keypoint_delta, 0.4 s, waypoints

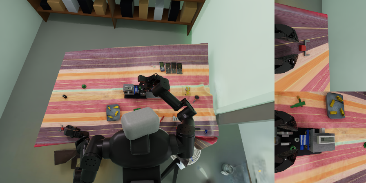R 4 1135 382, -52 86 1, 2 0 100, 51. L -678 1261 28, -87 45 19, 22 0 98, 32. Camera 1286, -1 96 30, 100 2 0

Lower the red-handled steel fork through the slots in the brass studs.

R500500500500500495500500504 L476512504501500505499500496
